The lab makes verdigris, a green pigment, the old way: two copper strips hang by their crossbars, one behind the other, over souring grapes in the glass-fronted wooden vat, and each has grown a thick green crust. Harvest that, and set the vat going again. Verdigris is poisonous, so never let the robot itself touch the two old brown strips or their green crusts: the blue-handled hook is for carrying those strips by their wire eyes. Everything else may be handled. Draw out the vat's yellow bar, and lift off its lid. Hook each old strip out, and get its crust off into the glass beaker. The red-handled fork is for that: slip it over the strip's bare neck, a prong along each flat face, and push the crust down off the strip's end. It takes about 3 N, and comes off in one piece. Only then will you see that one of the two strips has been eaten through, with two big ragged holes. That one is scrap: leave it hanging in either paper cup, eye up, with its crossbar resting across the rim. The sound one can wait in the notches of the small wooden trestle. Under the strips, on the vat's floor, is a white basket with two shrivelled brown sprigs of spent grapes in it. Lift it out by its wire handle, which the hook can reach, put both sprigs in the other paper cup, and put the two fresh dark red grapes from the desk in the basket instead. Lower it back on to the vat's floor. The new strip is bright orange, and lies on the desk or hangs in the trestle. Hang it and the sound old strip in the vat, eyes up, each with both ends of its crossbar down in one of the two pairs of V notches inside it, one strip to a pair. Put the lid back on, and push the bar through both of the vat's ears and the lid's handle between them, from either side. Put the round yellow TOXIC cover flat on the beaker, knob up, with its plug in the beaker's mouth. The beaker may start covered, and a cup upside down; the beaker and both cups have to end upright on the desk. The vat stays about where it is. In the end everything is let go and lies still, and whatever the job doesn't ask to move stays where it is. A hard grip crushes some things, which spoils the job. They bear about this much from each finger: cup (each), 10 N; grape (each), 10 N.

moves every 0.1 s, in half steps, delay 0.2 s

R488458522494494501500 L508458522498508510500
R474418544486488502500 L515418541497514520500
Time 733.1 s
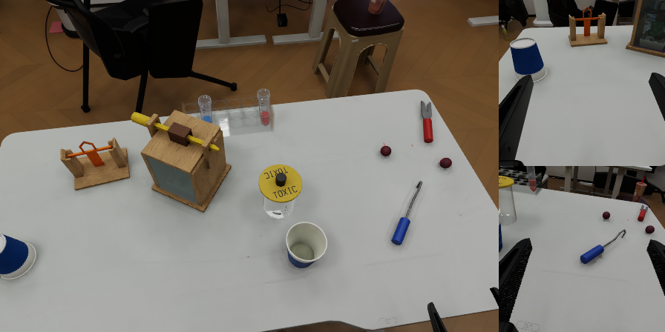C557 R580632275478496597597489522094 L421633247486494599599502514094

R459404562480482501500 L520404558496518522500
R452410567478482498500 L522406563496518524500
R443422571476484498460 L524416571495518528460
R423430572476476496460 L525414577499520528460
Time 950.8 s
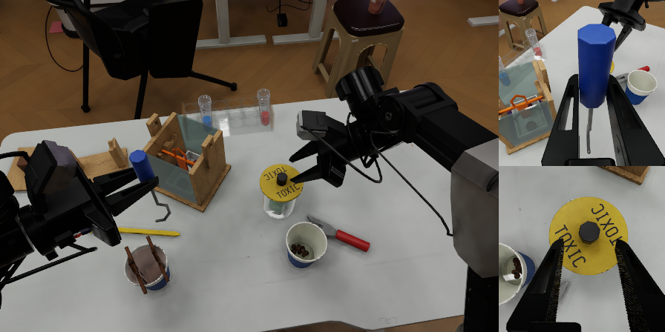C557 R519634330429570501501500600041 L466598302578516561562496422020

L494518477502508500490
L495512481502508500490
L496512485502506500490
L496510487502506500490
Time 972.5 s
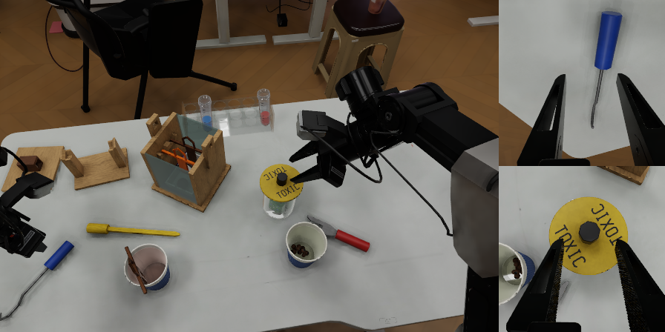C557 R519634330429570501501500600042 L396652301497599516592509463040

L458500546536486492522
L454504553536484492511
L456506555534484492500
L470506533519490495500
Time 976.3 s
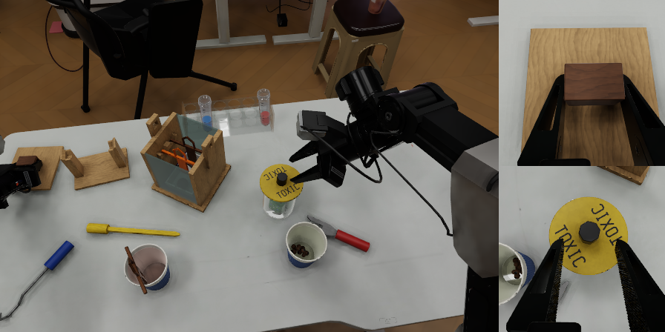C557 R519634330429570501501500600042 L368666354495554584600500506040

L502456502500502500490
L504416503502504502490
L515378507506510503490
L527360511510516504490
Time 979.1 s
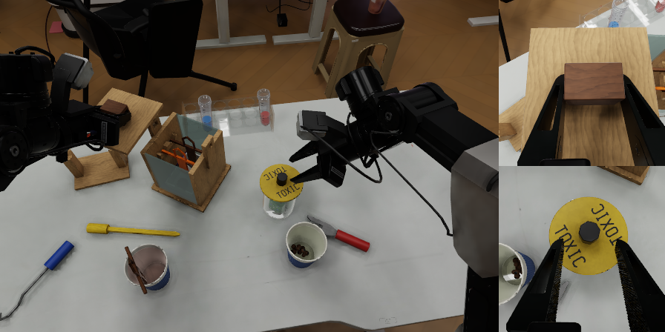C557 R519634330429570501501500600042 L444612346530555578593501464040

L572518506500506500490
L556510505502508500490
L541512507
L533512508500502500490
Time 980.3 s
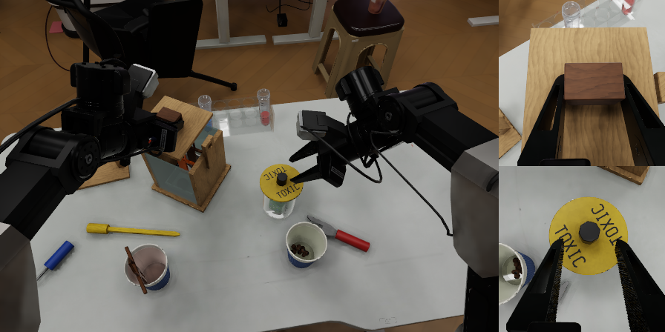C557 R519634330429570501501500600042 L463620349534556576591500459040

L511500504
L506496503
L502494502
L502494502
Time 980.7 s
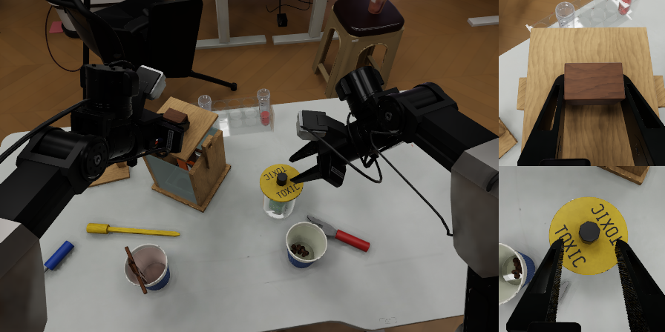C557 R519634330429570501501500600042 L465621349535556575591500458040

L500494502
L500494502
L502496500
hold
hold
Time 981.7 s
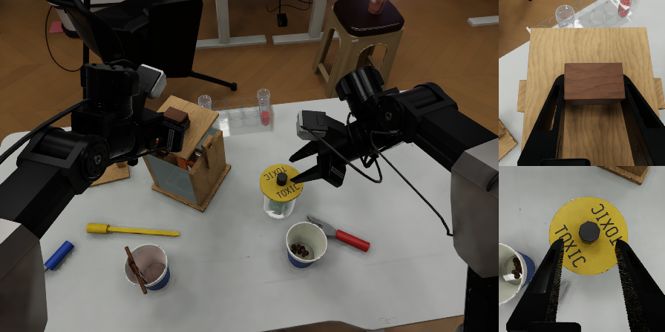C557 R519634330429570501501500600042 L465620350535555576591500458040

L498516500
L498516500
L498514500
L498512500
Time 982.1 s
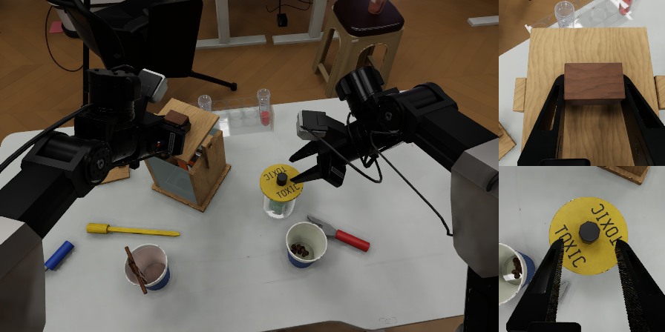C557 R519634330429570501501500600042 L465623350535555576591500458040

L498514500
L498514500
L498514500
L498514500
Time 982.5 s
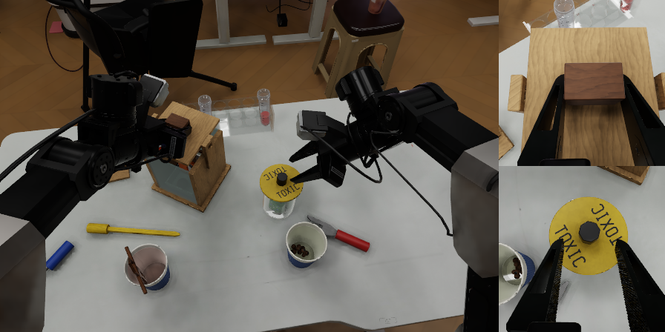C557 R519634330429570501501500600042 L465626350535555576591500458040

L498512500
L498514500
L498514500500500498490
L498514500
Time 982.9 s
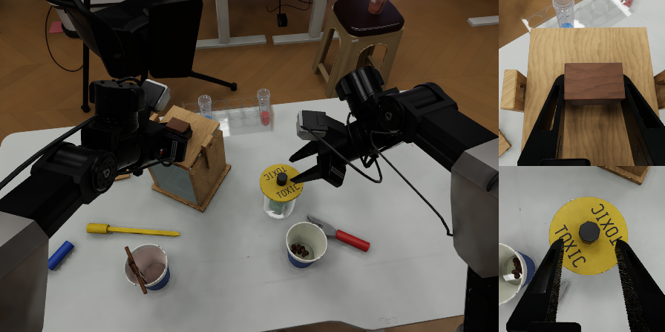C557 R519634330429570501501500600042 L465628350535555576591500458040

L498512500
L500512500
L500512500
L500512500
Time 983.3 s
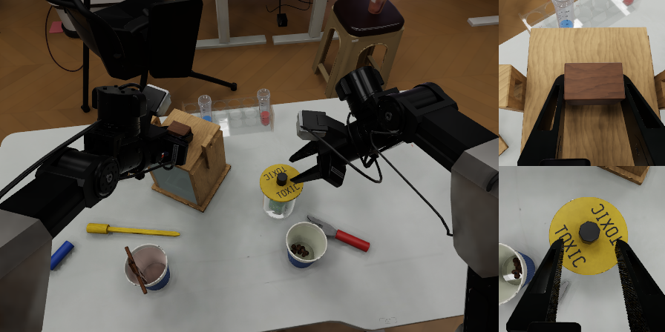C557 R519634330429570501501500600042 L465630350535555576591500458040

L500510500
L500508500
L498508500
L498508500
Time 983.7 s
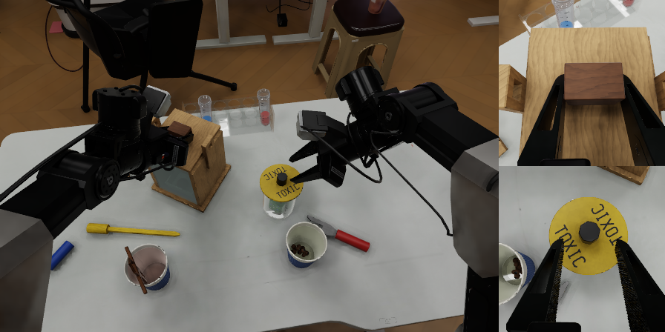C557 R519634330429570501501500600042 L465630350535554577591500458040

L498508500
L500508500
L500506498
L500502498
L498502498500500500522
L500502500500500500522
L500502500498500500518
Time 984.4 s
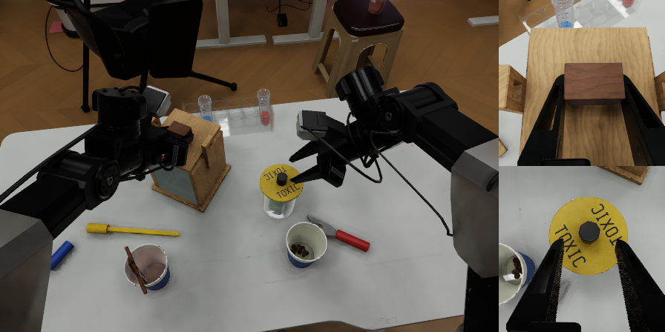C557 R519634330429570501501500600042 L465631350535553577591500458042

hold
hold
hold
hold
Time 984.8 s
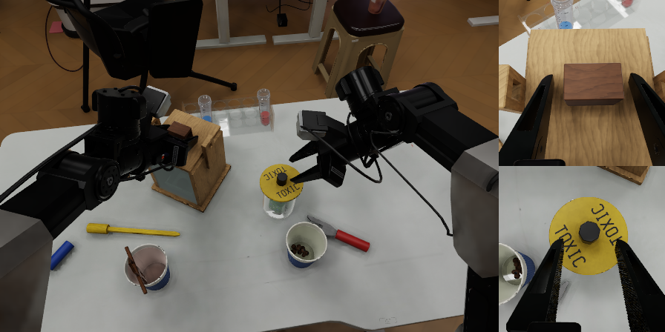C557 R519634330429570501501500600042 L466630350536553577591500458060

L492482485
L485464469
L480450460
L480444460
L488468476
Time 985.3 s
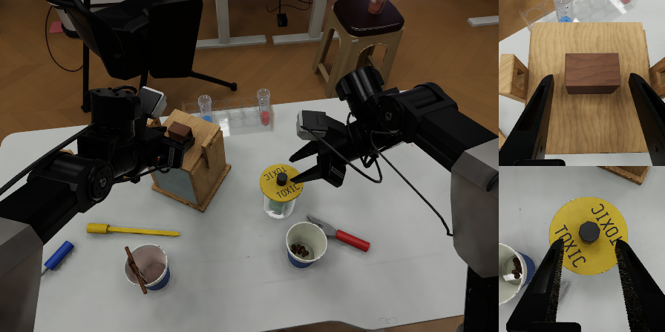C557 R519634330429570501501500600042 L463626345536554576591499458060

L495492491
hold
L500508498
L500506500
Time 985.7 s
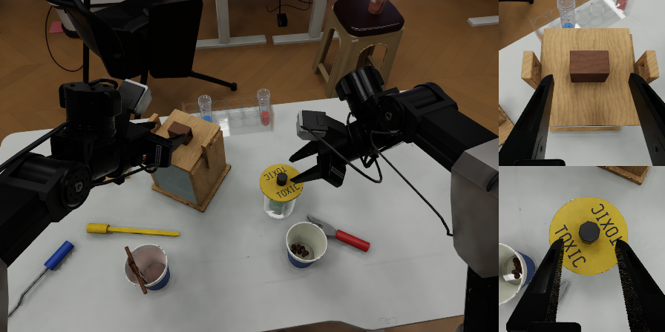C557 R519634330429570501501500600042 L462620342536553577591499459060

L500504500
hold
hold
hold
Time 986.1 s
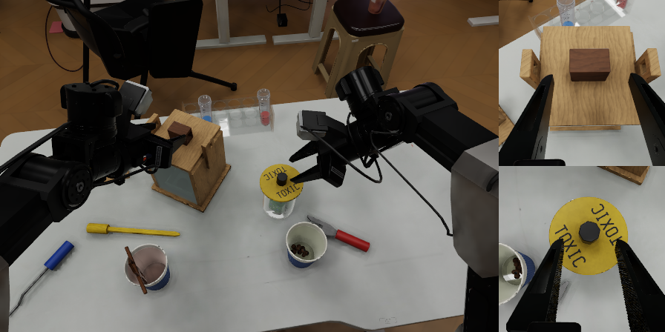C557 R519634330429570501501500600042 L462621342536553577591499458060

hold
L477494482496510510500
L453486466491520517500
L455480476494512511500
L455474476498514512481
L452488461493524519481
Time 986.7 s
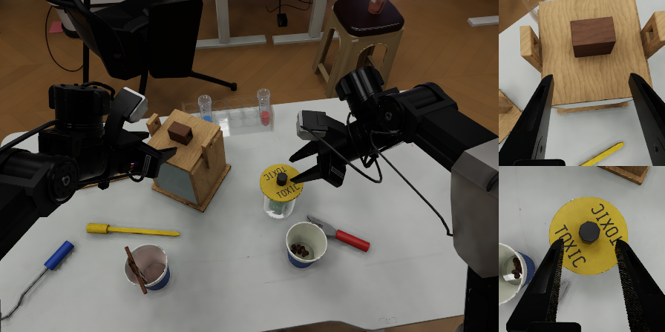C557 R519634330429570501501500600042 L455622338537561570587504450060

L460492475494512511490
L459496479494512509500
L455506466491522517500
L442516462488522520500
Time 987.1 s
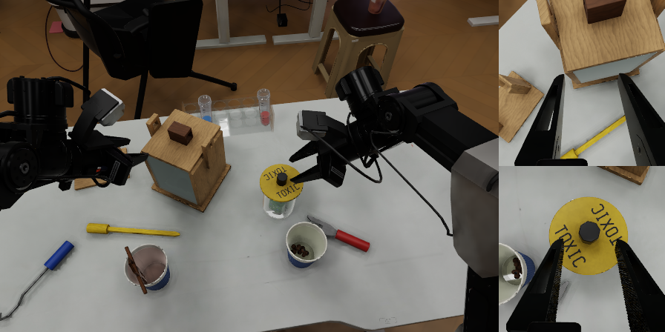C557 R519634330429570501501500600042 L447621330541569560575511435042

L443522464488524520500
L447532465486524520500
L449536467486522520500
L452540470486524520500
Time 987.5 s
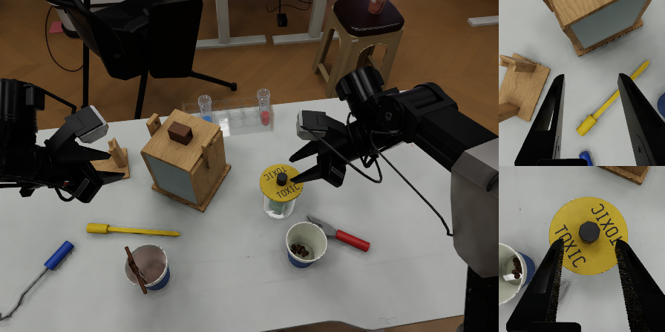C557 R519634330429570501501500600042 L437625323540579547561516423042

L454544472486524522500
L455548476486522522500
L459550477486524520500
L463552479486524520500
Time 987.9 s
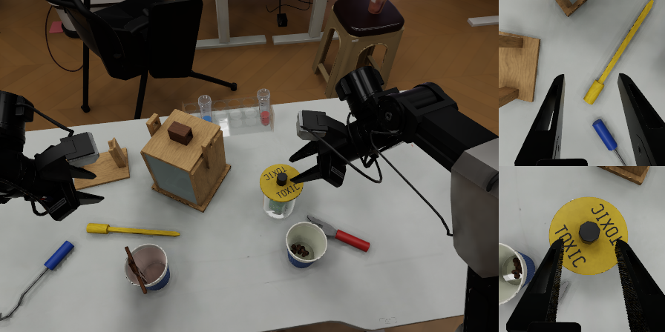C557 R519634330429570501501500600042 L428635316534589531540516410042

L465554482484524522500
L470556485484526522500
L473556489484524520500
L485534495492514511500
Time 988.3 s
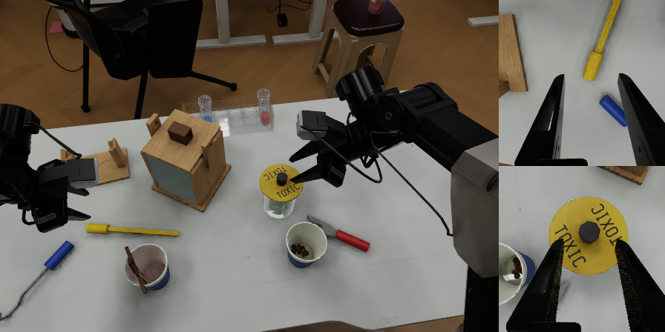C557 R519634330429570501501500600042 L422645313525595518522513403042

L490530498492512511500
L488532500491516515500
L490530500492516513500
L496520501495510507500
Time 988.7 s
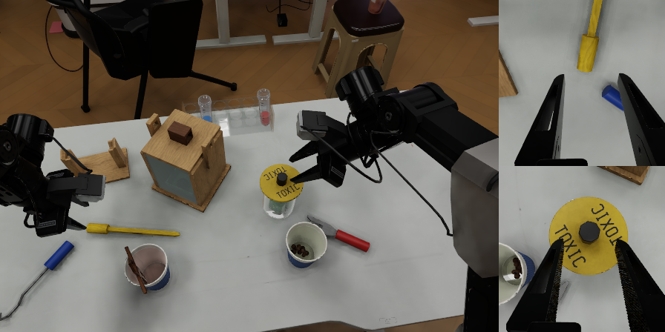C557 R519634330429570501501500600042 L418652312517598510510508401042

L495516503497508508500
L495514505497510508500
L499514506497510508500
L497516504497508508500
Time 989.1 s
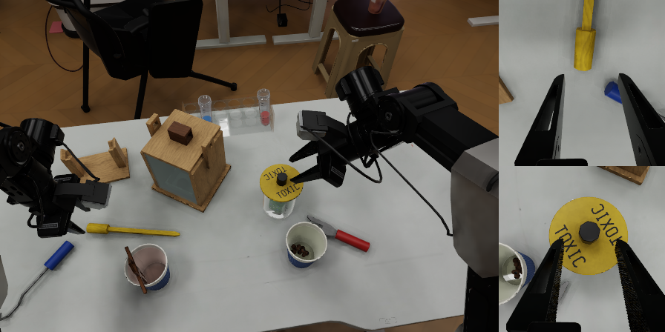C557 R519634330429570501501500600042 L416656312512599504502504400042

L497514504497508506500
L497512504497508506500
L497512504497506506500
L502506502
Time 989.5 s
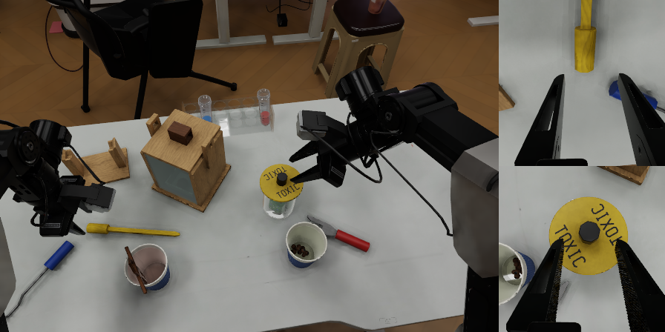C557 R519634330429570501501500600042 L416659313509600501497501400042

hold
hold
hold
hold
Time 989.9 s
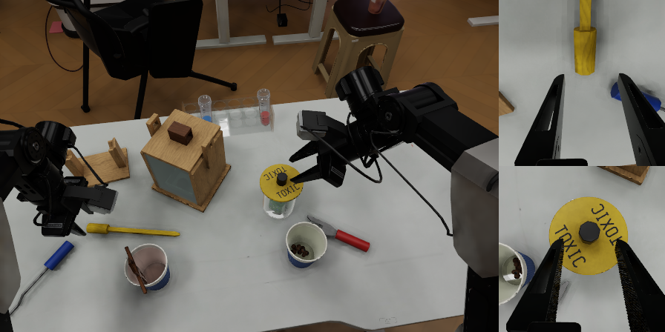C557 R519634330429570501501500600042 L416660313508600500496500400042

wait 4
L502522502
L506544503
L506558499
L507562497
